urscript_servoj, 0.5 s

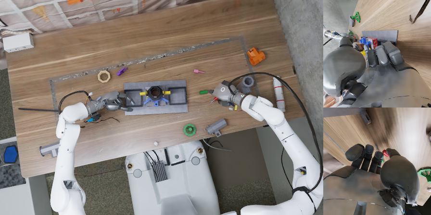R joints -50 -69 -20 -99 -40 27 24, 498 -305 47, 4 -8 -100, -94 -34 0, 13, tips -43 -148 236, -43 -169 235, -11 -127 172, 11 -127 167, 23 -134 139. L joints 17 42 44 -66 -24 3 -57, 524 114 124, -63 -69 -36, 67 -25 -70, 36, tips -74 142 220, -73 189 222, -32 148 127, -13 151 125, 2 166 111. Camera 290 20 1384, 16 -3 -99, -21 -98 0
servoj([-0.8754, -1.2101, -0.3442, -1.7284, -0.6991, 0.4772, 0.4136]) # right
rq_move(222) # right
set_thumb([-0.043, -0.148, 0.236]) # right
set_index([-0.043, -0.169, 0.235]) # right
set_middle([-0.011, -0.127, 0.172]) # right
set_ring([0.011, -0.127, 0.167]) # right
set_little([0.023, -0.134, 0.139]) # right
servoj([0.3021, 0.7352, 0.7675, -1.1593, -0.4137, 0.0499, -0.9868]) # left
rq_move(158) # left
set_thumb([-0.074, 0.142, 0.220]) # left
set_index([-0.073, 0.189, 0.222]) # left
set_middle([-0.032, 0.148, 0.127]) # left
set_ring([-0.013, 0.151, 0.125]) # left
set_little([0.002, 0.166, 0.111]) # left

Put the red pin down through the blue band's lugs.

servoj([-0.9199, -1.2544, -0.2965, -1.9011, -0.7414, 0.3701, 0.4658]) # right
rq_move(255) # right
rq_move(154) # left
set_index([-0.073, 0.188, 0.222]) # left
